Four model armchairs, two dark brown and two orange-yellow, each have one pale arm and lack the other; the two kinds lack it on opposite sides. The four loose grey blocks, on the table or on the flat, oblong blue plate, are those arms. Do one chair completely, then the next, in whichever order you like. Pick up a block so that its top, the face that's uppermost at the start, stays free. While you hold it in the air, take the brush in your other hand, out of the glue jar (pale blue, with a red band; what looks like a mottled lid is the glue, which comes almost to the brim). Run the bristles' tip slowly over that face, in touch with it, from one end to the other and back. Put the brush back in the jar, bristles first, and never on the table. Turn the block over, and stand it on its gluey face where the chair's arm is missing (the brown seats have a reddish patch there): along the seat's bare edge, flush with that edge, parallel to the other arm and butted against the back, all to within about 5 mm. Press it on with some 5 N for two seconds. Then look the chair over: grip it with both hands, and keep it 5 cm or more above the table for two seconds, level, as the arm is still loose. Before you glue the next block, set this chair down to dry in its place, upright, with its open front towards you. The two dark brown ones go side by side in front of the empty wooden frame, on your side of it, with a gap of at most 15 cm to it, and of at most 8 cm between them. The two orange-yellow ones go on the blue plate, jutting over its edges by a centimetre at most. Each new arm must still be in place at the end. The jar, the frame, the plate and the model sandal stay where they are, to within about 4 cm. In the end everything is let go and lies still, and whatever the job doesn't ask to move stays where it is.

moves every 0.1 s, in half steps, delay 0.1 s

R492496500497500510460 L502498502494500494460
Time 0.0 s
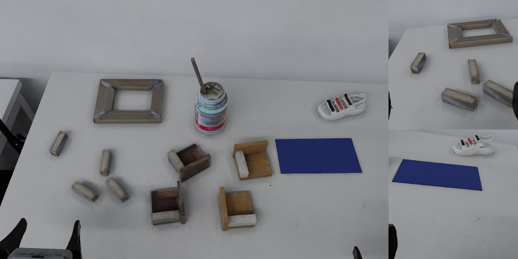C556 R589659293503530595600491499089 L439653304499522598600509499089

R484490499493498518460 L504496502487500491460
R464478498485496541472 L510494507473498480472
R450458499482494557491 L515480513464496470491
R424428501475492578500 L524474525453492461500
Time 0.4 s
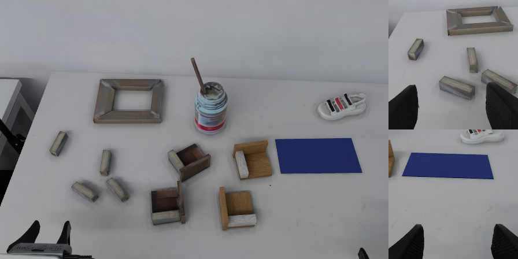C556 R586660292498537593600504501048 L440656304498532595600504500048

R404414502468490590500 L530474534445488457500
R386402499460486599500 L535484542439484458500
R375396496456484601500 L539490548435478460500
R367384492452480599500 L539502550434472468500
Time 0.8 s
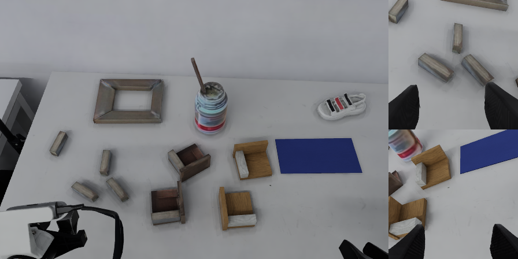C556 R571649292473548584587550500047 L444653308503561580598482509047

R363376490450476597500 L537512552434470474500
R361362487448470593500 L541526552435466480500
R361350483448468593500 L545534551435466484500
R365336480446464592500 L551548547435460490500
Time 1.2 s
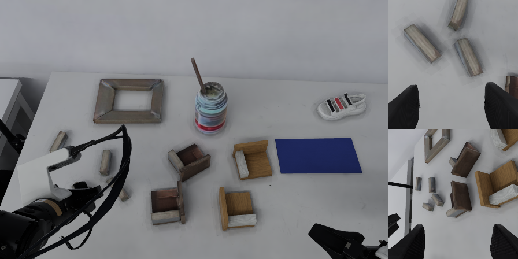C556 R548628292437545563547587485047 L451657319502587549590478537047

R368328476444458592500 L551556541434460496500
R386334475449458581500 L548558529440460500500
R400340472455458575500 L543558519446464505500
R428370472467464556500 L532542504458472507500
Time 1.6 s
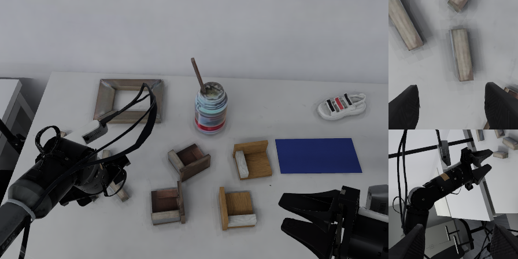C556 R532606293413528541512592463047 L460669329496598518580493560047

R448396471477470544500 L522528495468478506500
R468426468490476529500 L509504483480488503500
R478444463497480520500 L501488478486494503500
R483452459501482516500 L498478474490496503500
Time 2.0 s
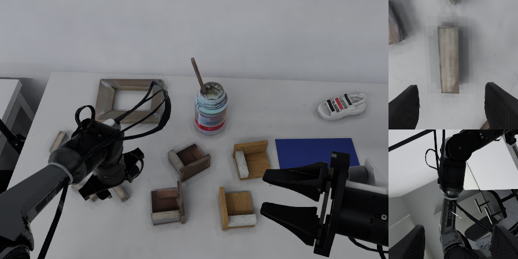C556 R527599295408521534503588453047 L463676331493599508575500566047

R485454459501482514500 L496476474492498502500
R488454461503482514500 L496476472492498502500
R488454461503482514500 L496476472492498502500
R488456461503484514500 L496476472492498502500
